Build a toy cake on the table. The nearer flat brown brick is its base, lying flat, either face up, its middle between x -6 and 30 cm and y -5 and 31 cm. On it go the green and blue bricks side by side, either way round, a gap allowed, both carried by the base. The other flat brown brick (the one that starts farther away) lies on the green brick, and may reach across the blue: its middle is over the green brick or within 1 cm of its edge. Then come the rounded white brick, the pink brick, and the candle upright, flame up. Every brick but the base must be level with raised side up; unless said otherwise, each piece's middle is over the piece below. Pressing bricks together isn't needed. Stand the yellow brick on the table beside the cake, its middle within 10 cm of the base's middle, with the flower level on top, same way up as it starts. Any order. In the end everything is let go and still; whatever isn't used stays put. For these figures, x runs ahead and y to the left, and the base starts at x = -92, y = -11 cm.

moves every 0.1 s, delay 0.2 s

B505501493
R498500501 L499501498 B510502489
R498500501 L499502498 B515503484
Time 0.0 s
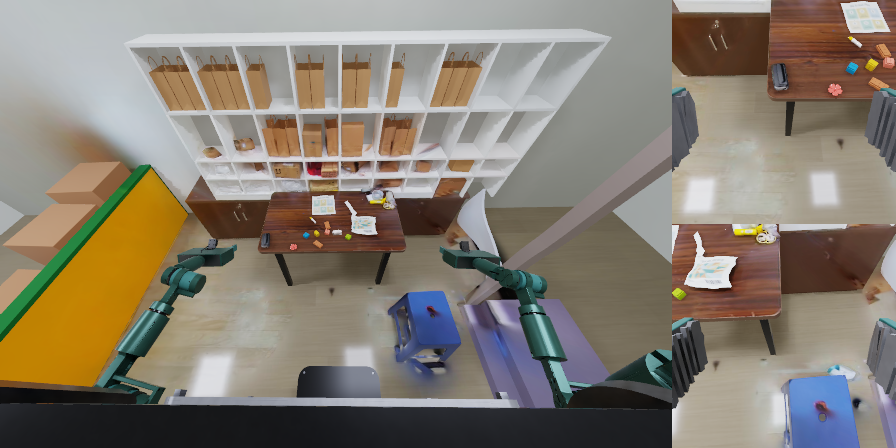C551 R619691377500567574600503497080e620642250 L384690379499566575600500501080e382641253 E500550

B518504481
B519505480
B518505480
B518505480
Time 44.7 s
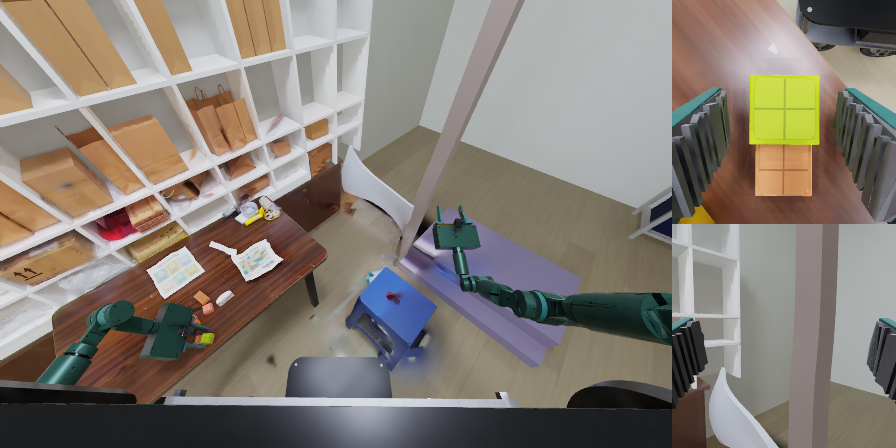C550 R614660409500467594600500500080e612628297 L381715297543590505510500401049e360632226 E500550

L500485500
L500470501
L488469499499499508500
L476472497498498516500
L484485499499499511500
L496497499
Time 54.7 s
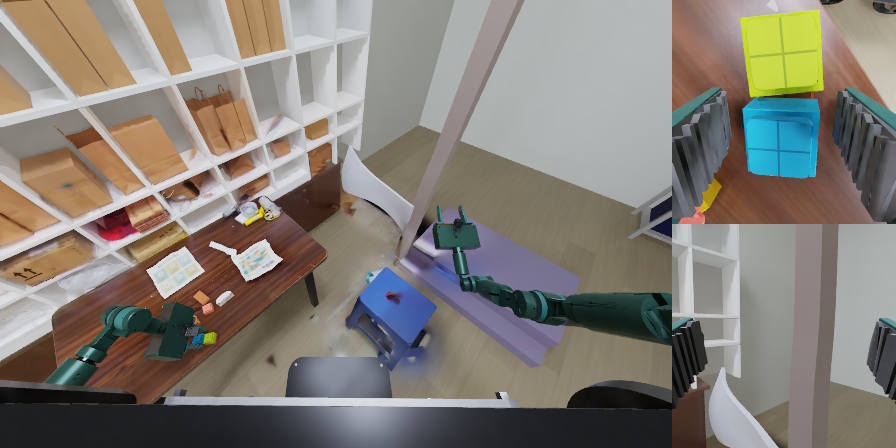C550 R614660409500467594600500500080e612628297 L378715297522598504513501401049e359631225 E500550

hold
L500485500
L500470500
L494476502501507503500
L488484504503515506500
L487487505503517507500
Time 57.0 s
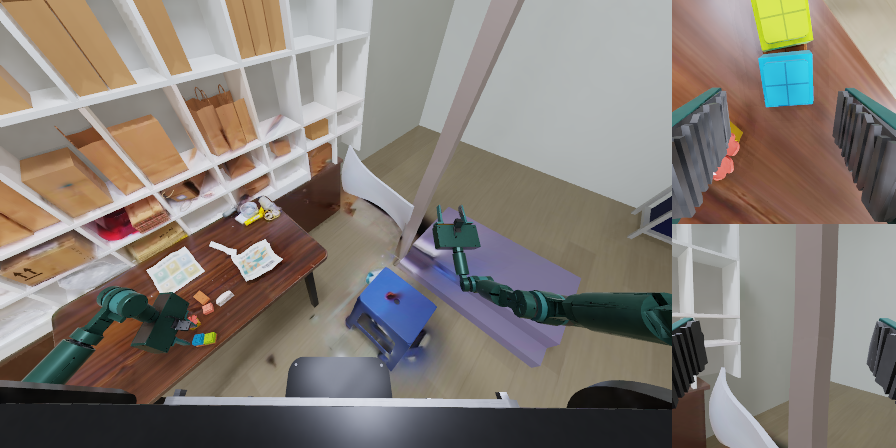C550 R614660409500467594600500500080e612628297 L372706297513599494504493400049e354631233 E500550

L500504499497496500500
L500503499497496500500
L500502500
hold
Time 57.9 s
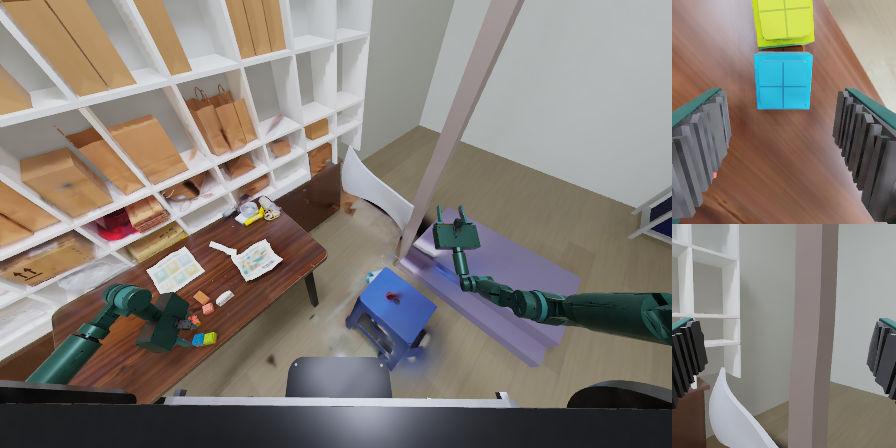C550 R614660409500467594600500500080e612628297 L372709297515598490512488401049e355632236 E500550

L502510499
L501509499500500499500
L501508499
L501508499
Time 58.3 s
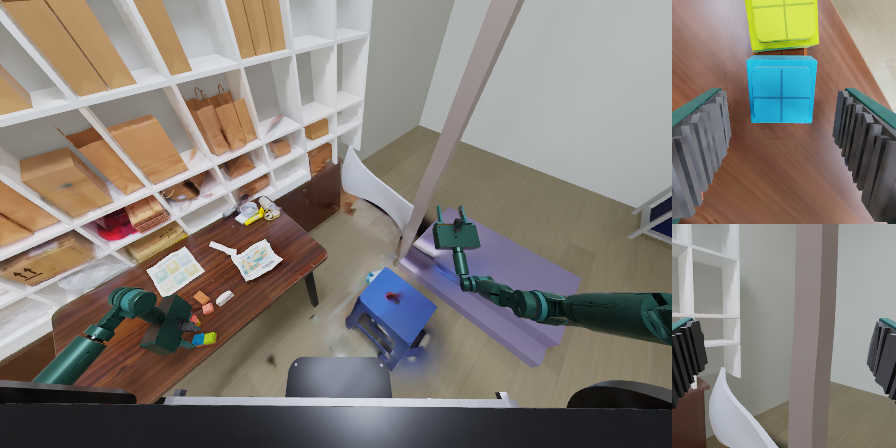C550 R614660409500467594600500500080e612628297 L373713296515598490512488401049e356632235 E500550

L501507499
L501506500499500499500
L501505500
L501502500500500500478
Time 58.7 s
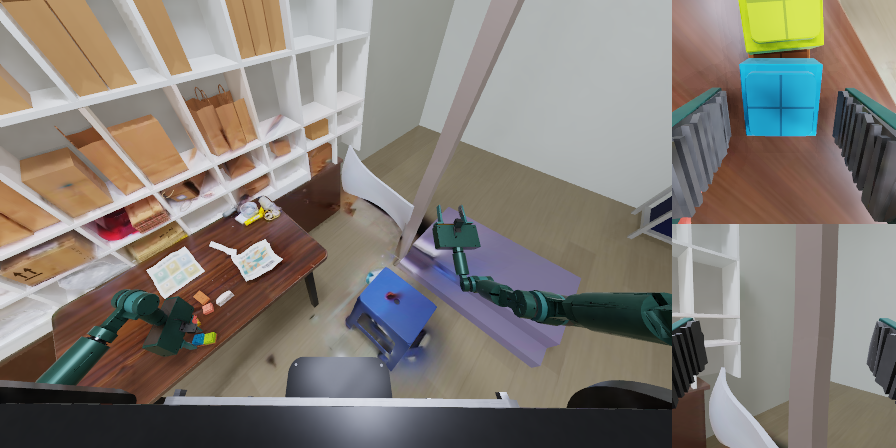C550 R614660409500467594600500500080e612628297 L373716296516598489512487402049e357633235 E500550

L500501500500500500478
L500501500500500500486
L500500500500500500495
L500500500500500500495
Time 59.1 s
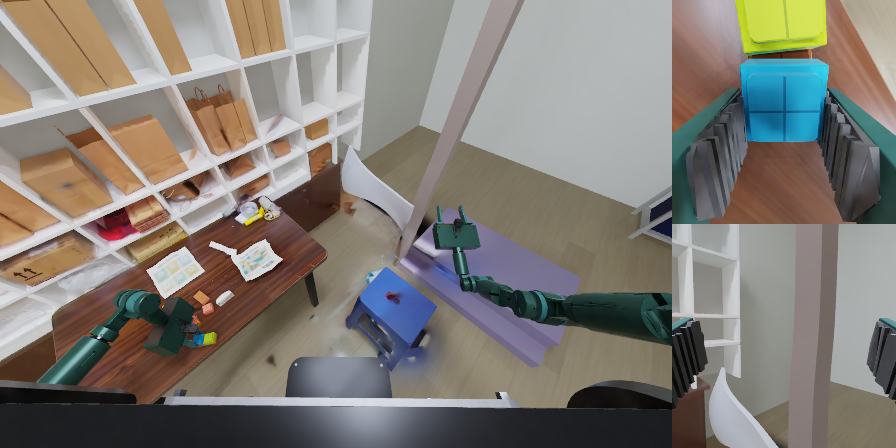C550 R614660409500467594600500500080e612628297 L373716296516598489512487402032e357633236 E500550

L500501500500500500495
L500496500500500500505
L500491500
L498493500503499505500
L496496499507498509500
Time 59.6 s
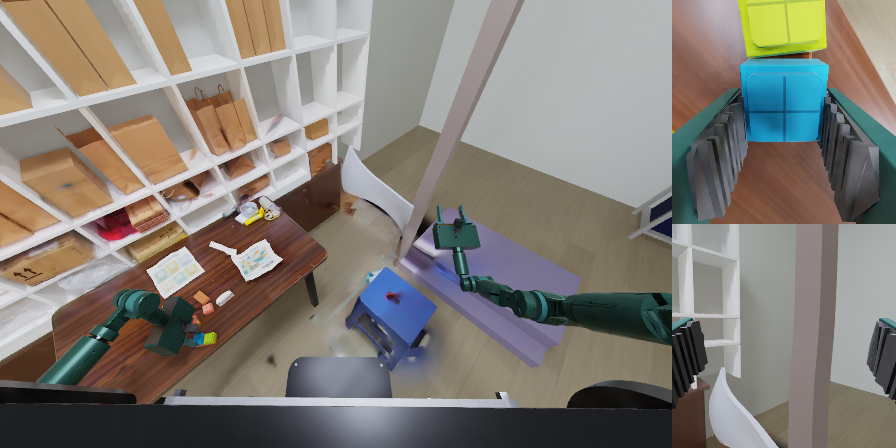C550 R614660409500467594600500500080e612628297 L374715296516598489511487401032e358633234 E500550

L496496497508498510500
L496496496507498511500
L498499497504499506500
L500500499
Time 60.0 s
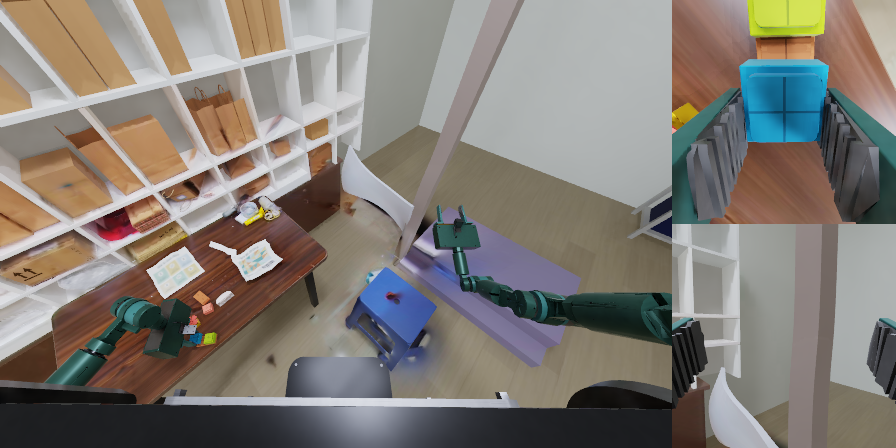C550 R614660409500467594600500500080e612628297 L372712295502600500516499401032e359632228 E500550

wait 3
L501502500
L503503501499499500500
L503503501
L503503502
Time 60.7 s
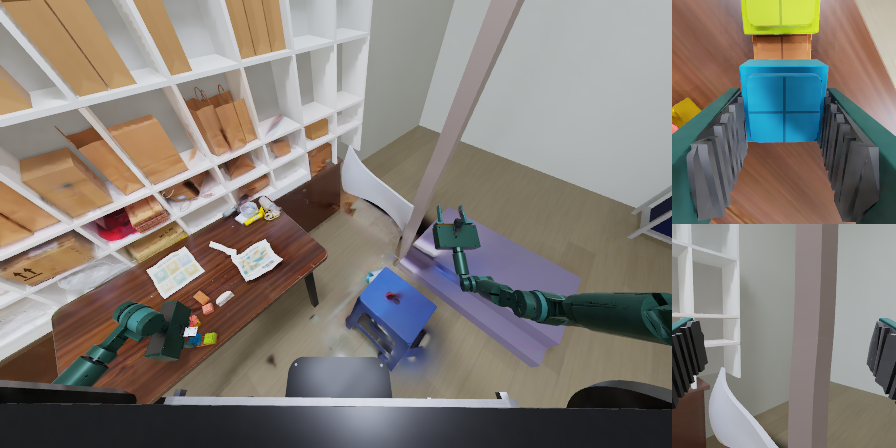C550 R614660409500467594600500500080e612628297 L372713295501600500517500401032e361632226 E500550

L503504501499499499500
L504503501
L504503501
L502503501
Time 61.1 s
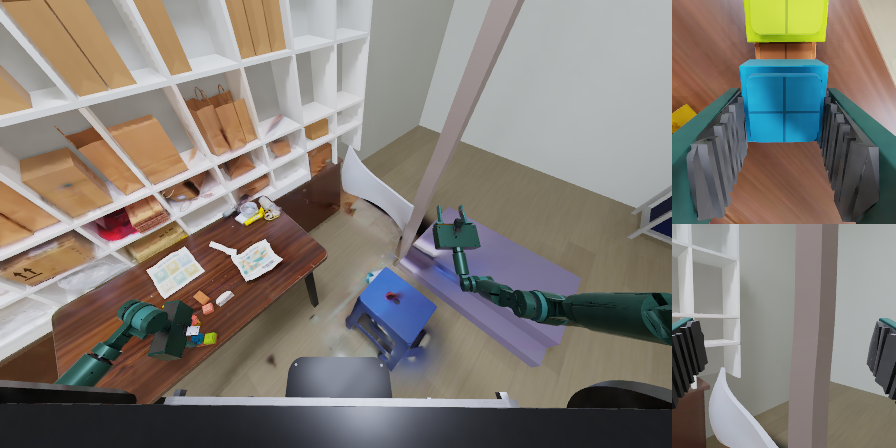C550 R614660409500467594600500500080e612628297 L373714296501600500518499402032e362633228 E500550

L501503501
L500504500
L500503500
hold
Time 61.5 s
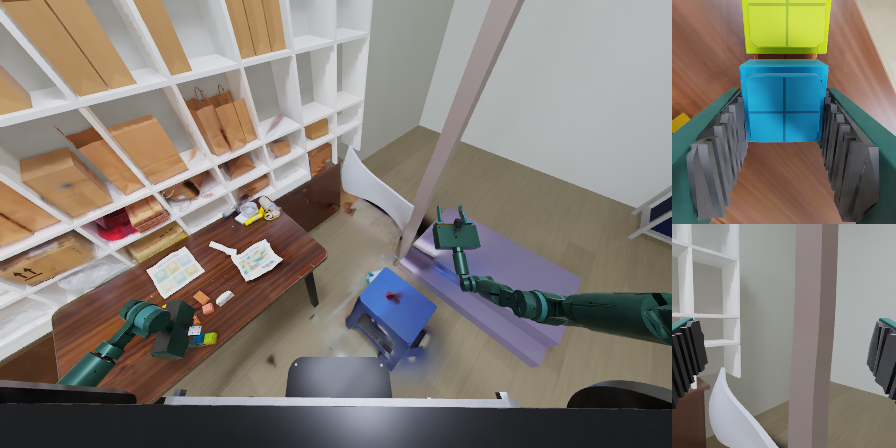C550 R614660409500467594600500500080e612628297 L374715296502600499518499402032e362633228 E500550

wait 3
L502501499
L503501499
hold
hold
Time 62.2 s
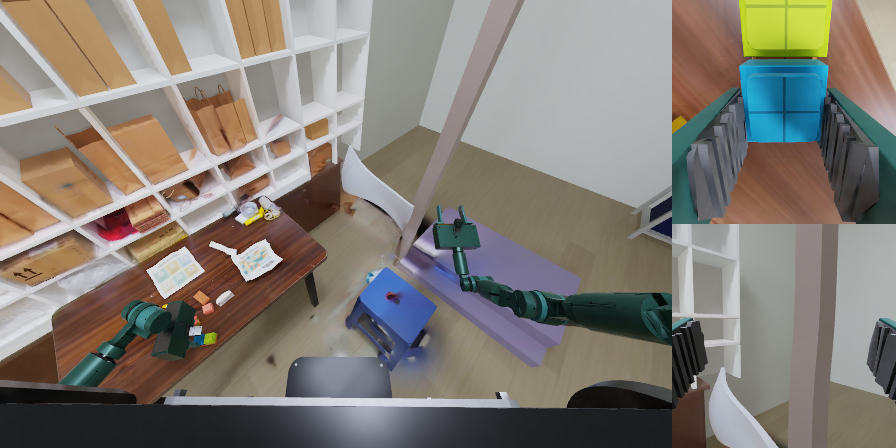C550 R614660409500467594600500500080e612628297 L375716296502600499518499402032e363633228 E500550

hold
hold
L500500500500499500515
L500500500500500500515
L500500500500500500508
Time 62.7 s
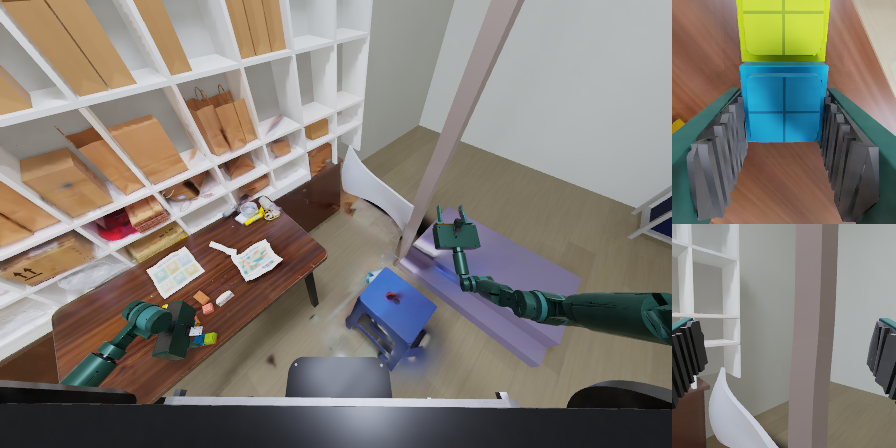C550 R614660409500467594600500500080e612628297 L375716296502600499518499402038e363633228 E500550

hold
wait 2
L500486500
L500471500
L490468506500508501506
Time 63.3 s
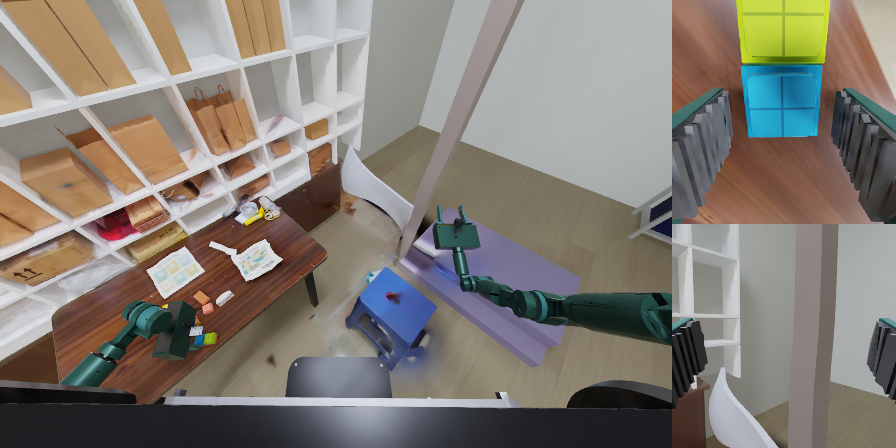C550 R614660409500467594600500500080e612628297 L375713296502600499518499402047e361633229 E500550

L481469513501517502506
L487482510501511501500
L497497502
hold
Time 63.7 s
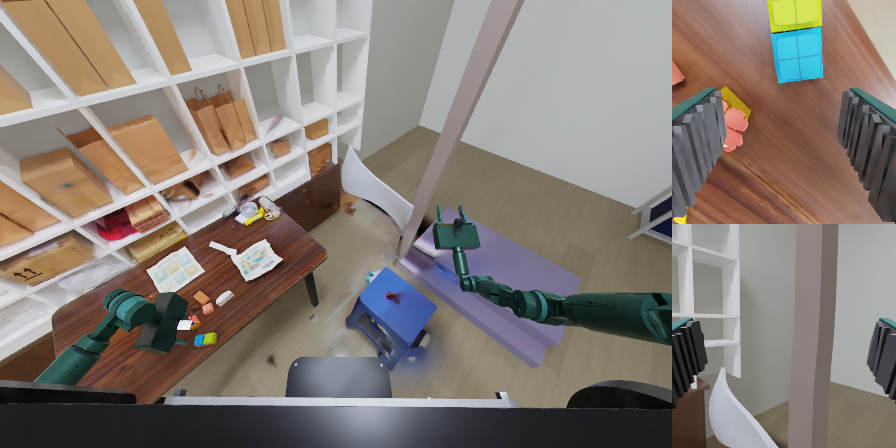C550 R614660409500467594600500500080e612628297 L370701299500600501504501400053e356631231 E500550

hold
hold
L499501504500502501500e501501503
L497505514501507501500e501504512
L495509528501513502500e502505522
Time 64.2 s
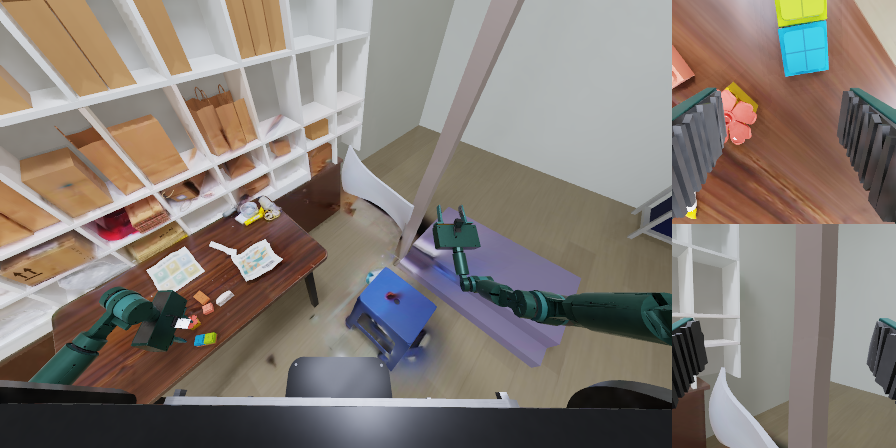C550 R614660409500467594600500500080e612628297 L370702299500600500503500400053e356631234 E500550

L493511539502518503500e504507533
L491510547502521503500e504506538
L489508550502522503500e504504541
L488505549502521504500e504502540
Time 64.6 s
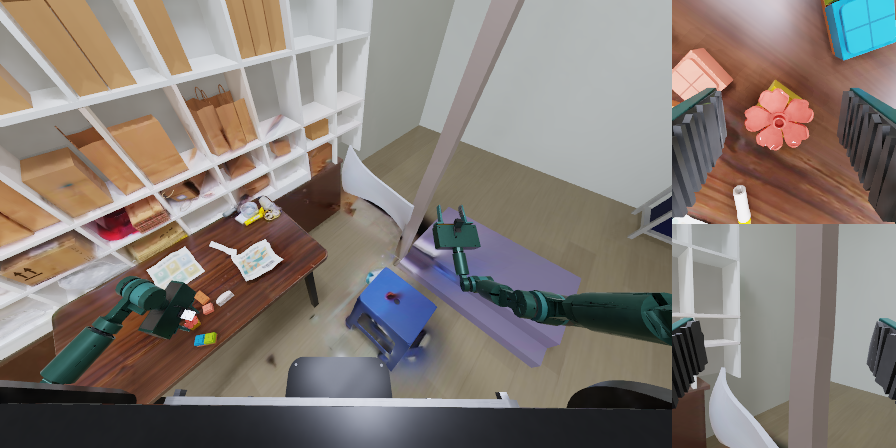C550 R614660409500467594600500500080e612628297 L367706314496600502477501403053e357633244 E500550

L489503543501519504500e504500536
L491501535501515503500e503499529
L495500521500508502500e502499517
L499500508e501500508
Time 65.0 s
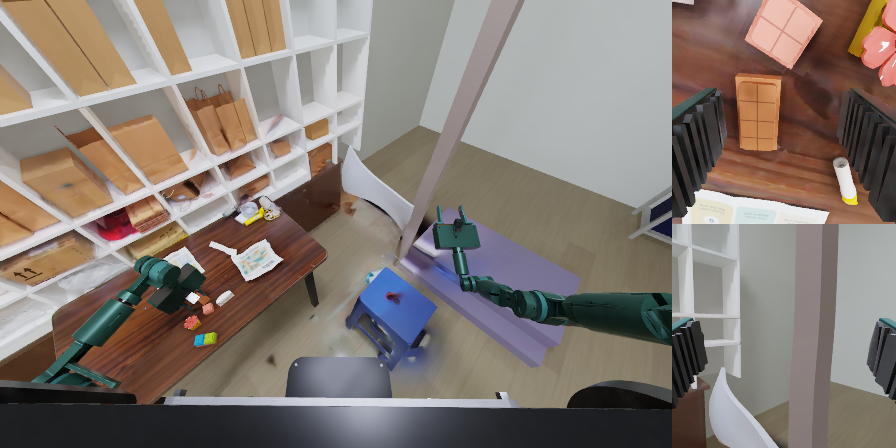C550 R614660409500467594600500500080e612628297 L363708332492600505450501414053e358634257 E500550

L500500502
hold
hold
hold
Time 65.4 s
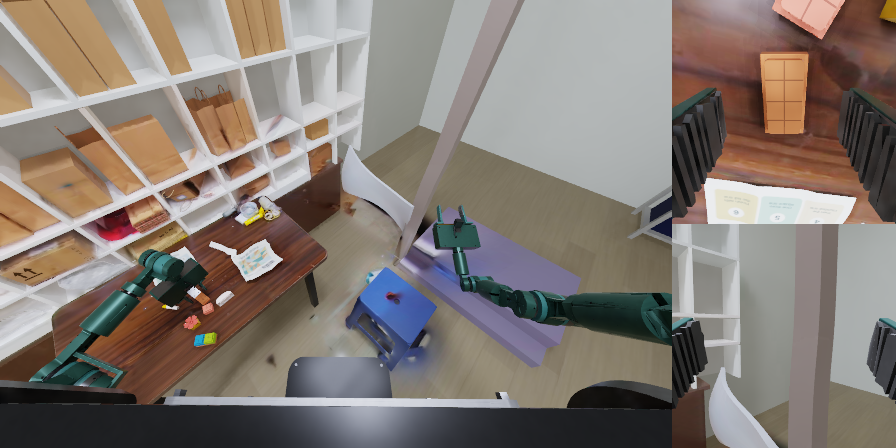C550 R614660409500467594600500500080e612628297 L362708334492599506448501415053e359633261 E500550

L500506501
L500512500501500499500
L500515500
L499513500
L500513501
L500514501
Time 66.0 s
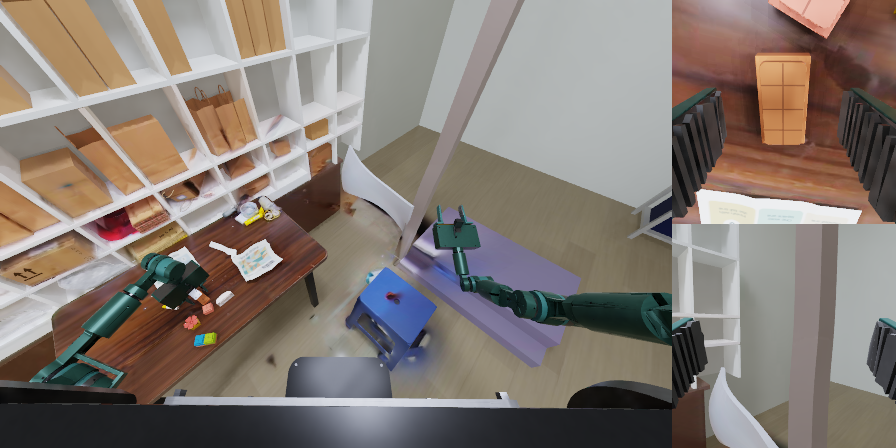C550 R614660409500467594600500500080e612628297 L362713334492599506448501415053e359634260 E500550

L499514500
L499514500
L500510501
L501504501500500500474
